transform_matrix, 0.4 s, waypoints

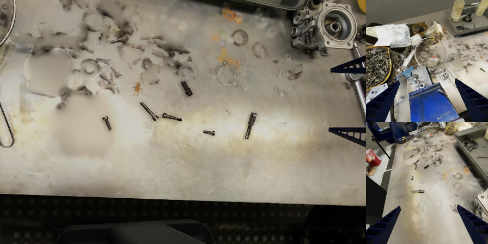R 267 -223 101, 11 86 -50, 96 -23 -19, 103. L 242 422 228, 76 -30 -58, -38 -93 -2, 103. Camera 156 199 716, 11 -26 -96, -3 -97 26
right matrix: 0.274 0.955 0.108 0.267 0.459 -0.229 0.858 -0.223 0.845 -0.186 -0.502 0.101; gripper: 0.103
left matrix: 0.532 -0.375 0.759 0.242 -0.233 -0.927 -0.295 0.422 0.814 -0.020 -0.580 0.228; gripper: 0.103

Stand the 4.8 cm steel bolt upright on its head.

right matrix: -0.026 0.985 -0.168 0.254 0.651 0.144 0.745 -0.151 0.759 -0.090 -0.645 0.085
